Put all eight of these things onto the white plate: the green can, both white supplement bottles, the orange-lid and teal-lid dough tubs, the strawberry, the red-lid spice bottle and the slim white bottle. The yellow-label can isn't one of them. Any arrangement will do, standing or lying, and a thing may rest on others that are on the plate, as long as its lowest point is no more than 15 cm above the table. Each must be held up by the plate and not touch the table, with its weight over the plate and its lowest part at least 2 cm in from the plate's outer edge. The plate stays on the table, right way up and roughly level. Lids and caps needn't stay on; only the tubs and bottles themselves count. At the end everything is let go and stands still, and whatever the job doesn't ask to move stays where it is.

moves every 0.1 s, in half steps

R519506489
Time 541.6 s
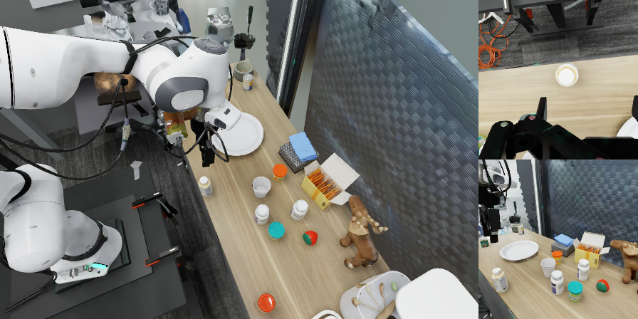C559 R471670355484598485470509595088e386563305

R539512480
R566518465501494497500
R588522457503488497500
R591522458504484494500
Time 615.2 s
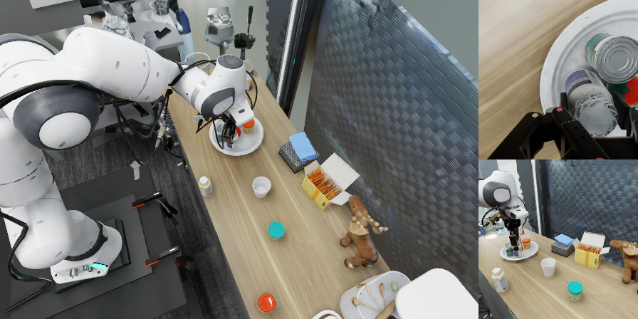C559 R492704397498600501522499597049e419576328

R503492497
R503492497
R502494495
R500494496
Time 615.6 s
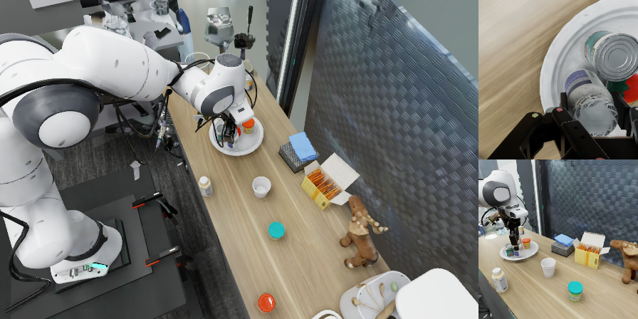C559 R492703397500600500523500597049e419576328

R500496496
R497496497
R497498497
R495500498
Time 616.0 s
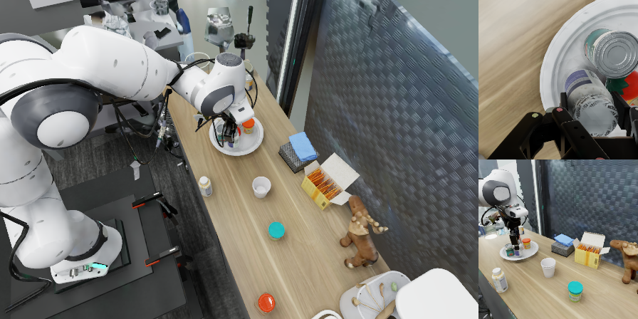C559 R493703397500600500523500597049e418576328

R496500495
R496502495
R496502495
R496502495
R496500495
R497500497
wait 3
R501504502
R505512506
R505518506
R505522506
R505524506500500500514
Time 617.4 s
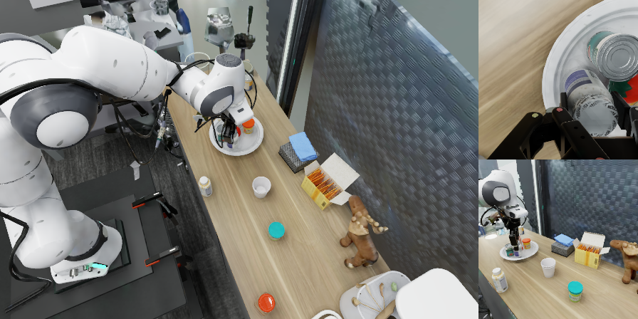C559 R492703397500600500523500597049e418575328

R506522508500500500513
R507518510500500500513
R509516511502500499506
R506494508500500500500
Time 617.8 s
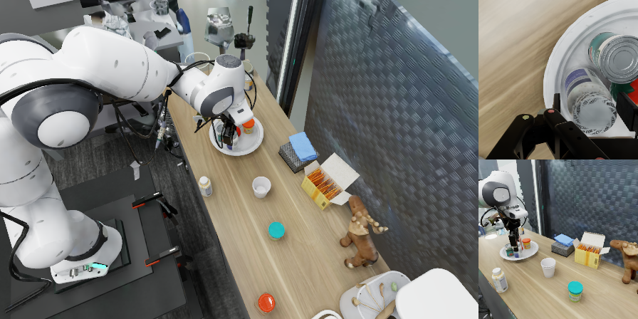C559 R492704396499600500523501597061e418575328

R502474504499500503500
R500438500
R498406496498498501500
R493390485500492500500
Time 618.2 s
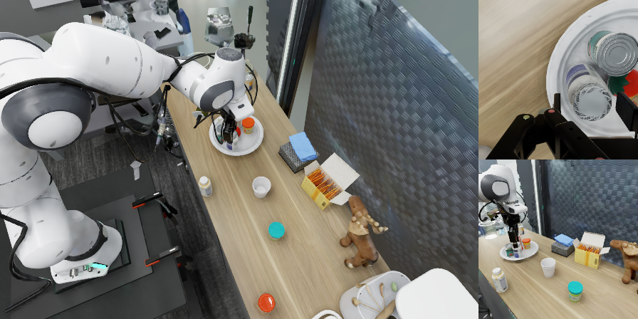C559 R492697396499600498523502597061e416574326

R487390477503488501500
R481410464503482501500
R475432456503480503500
R467454438503474503500
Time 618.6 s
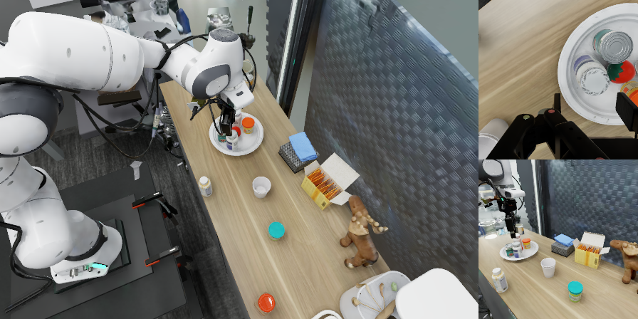C559 R491683391501600498515502599061e408569320

R459466424505468502500
R462480441506474504500
R459488435506472504513
R457496431505468502513
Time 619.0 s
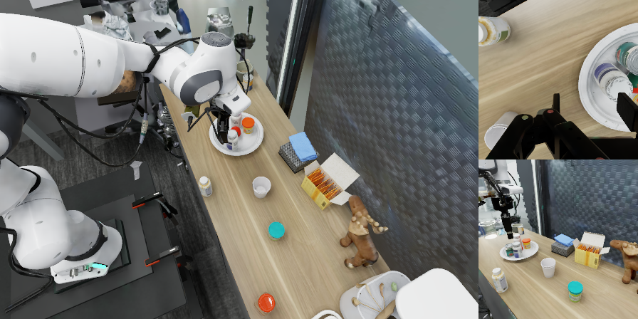C559 R486680381500600497501503600067e401565313

R464500446505472502511
R463506440507470501500
R464510437509466500500
R470510444511470499500
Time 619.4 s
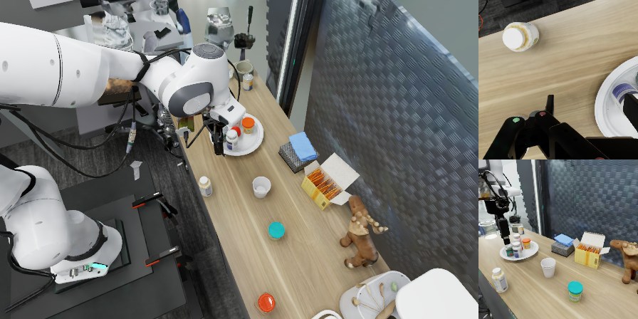C559 R481681371499600496486504599074e395564308

R469512437510470498500
R467514434510468498500
R468514435509470496500
R470516439509474496500
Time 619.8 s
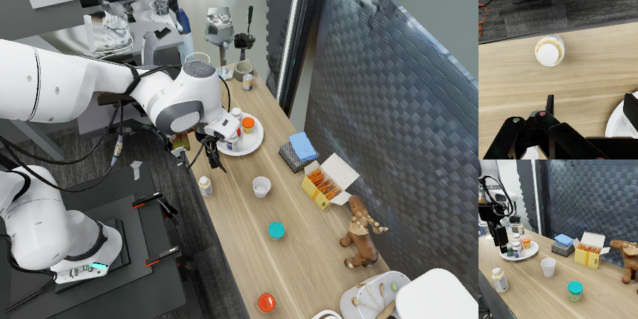C559 R476683360498600497471503596074e389563303

R473514446509480496500
R479512455509484496500
R485508463509488496500
R492506473508492494500
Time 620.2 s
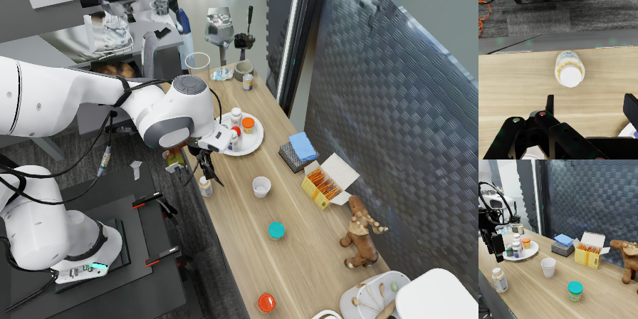C559 R471686352498600497465502594074e383562299

R495506480506494495500
R498506486506496495500
R501508488506496495500
R504508489506496495500
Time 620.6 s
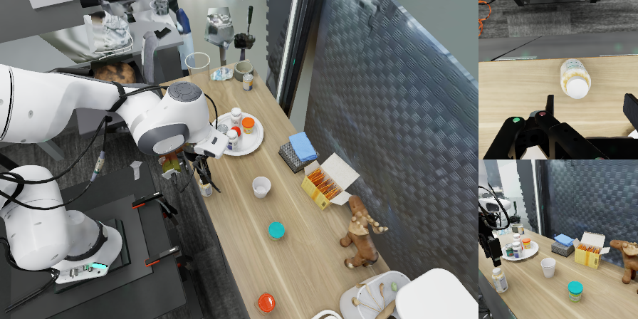C559 R469687349498600498464501593074e381562298

R506508489505498496500
R506508489505498496500
R509506491505498496500
R511502495505498496500
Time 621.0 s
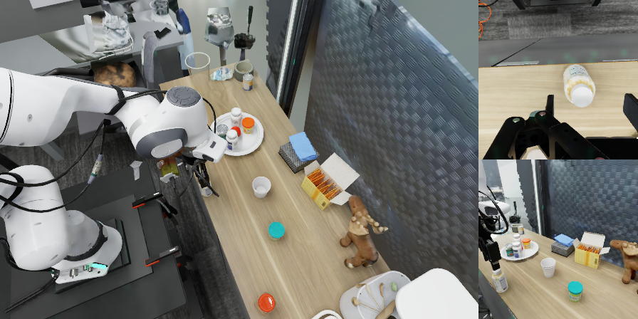C559 R468689347497600498464501593074e381562297

R513498499506496495500
R516498501506496495500
R514496502506498495500
R514498502505498496500
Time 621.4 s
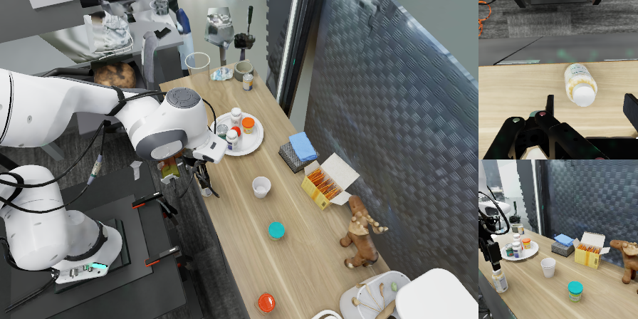C559 R469689347498600498463501593074e381562297

R510498502
R505498502
R502500504
R500500504
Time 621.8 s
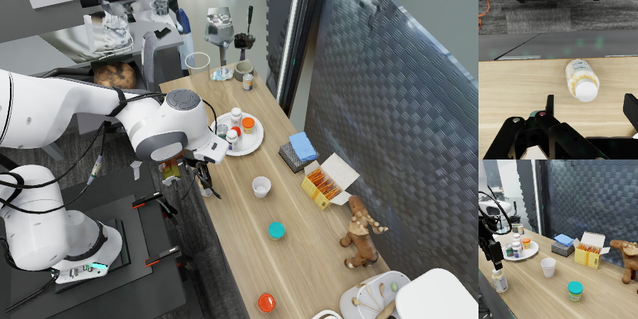C559 R470689347500600500463500593074e380563297

R499500503
hold
hold
R503518505501490497500
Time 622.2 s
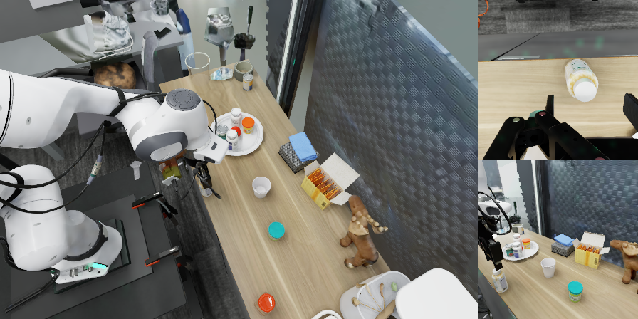C559 R470689347500600500462500593074e381562297

R506536508503480497500
R505554506501482497500
R503566503500490500500
R501572502
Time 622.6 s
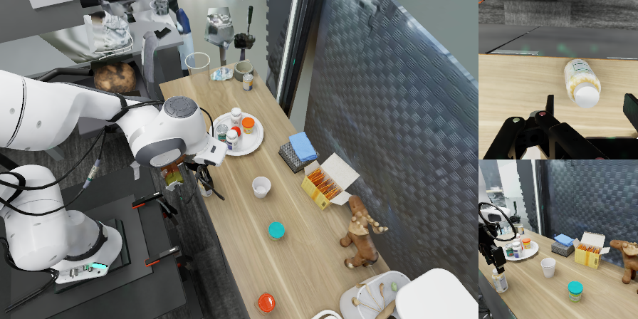C559 R470694348502600502456500590074e383562299

R501574502497498503500
R501564502498498505490
R501554502496498506490
R503536503497498503491
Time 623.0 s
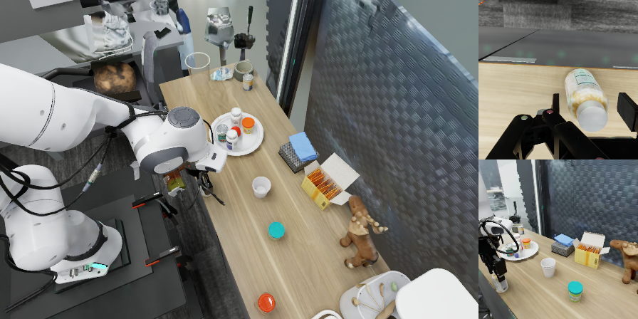C559 R469702347501600501455500589064e389563302

R505522502
R506512504
R506508504
R506508504498500501460
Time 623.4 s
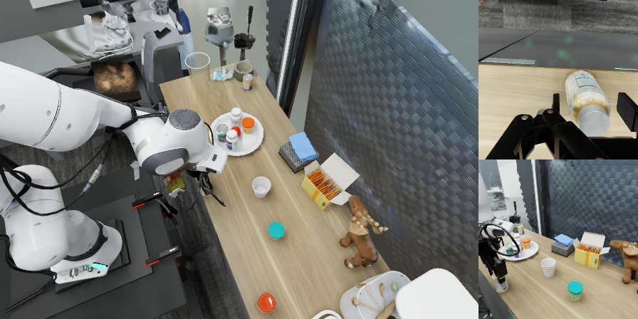C559 R469704347500600501455500589062e390563303

R506510504498500501460
R506510504498500501460
R506508504498500501460
R505504502498500501460
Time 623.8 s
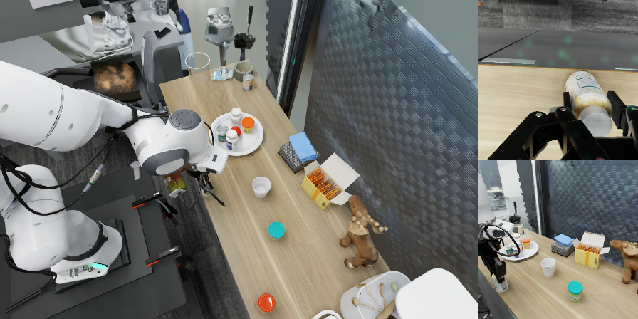C559 R469704347500600501455500589043e391563303

R505504502498500501460
R502488504499500503460
R497472503497500503490
R497456517
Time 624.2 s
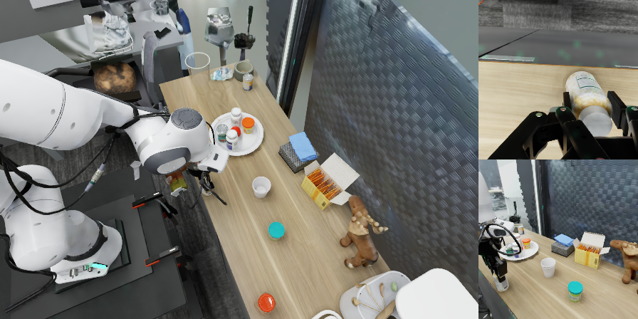C559 R470704348500600500454500589043e391563304

R498440529
R503424558497494503490
R504414584499490503490
R504418595499488503490
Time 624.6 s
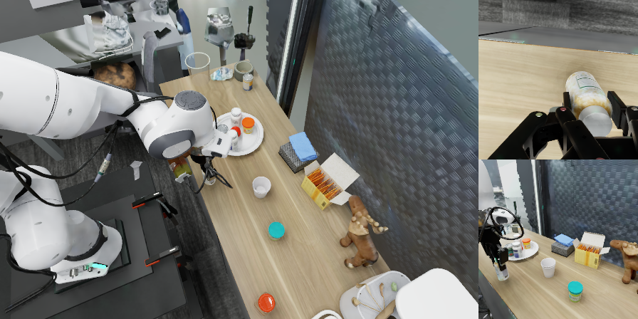C559 R472696357500600500450500587043e391563304

R502428596499488503490
R503440587499490503490
R504452584498488505490
R506458585498486505490
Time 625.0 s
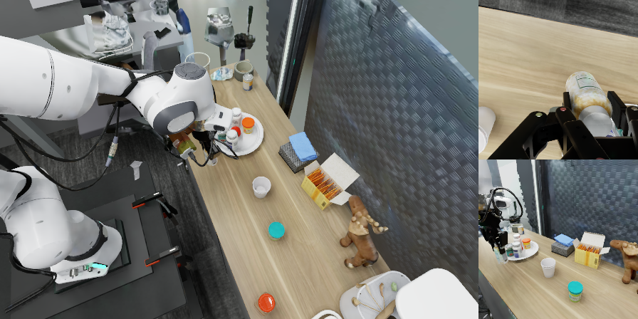C559 R474688371502600500443501582043e392563307

R506462585498486505490
R507462587498484505490
R508462589499482507490
R508460584496482506490
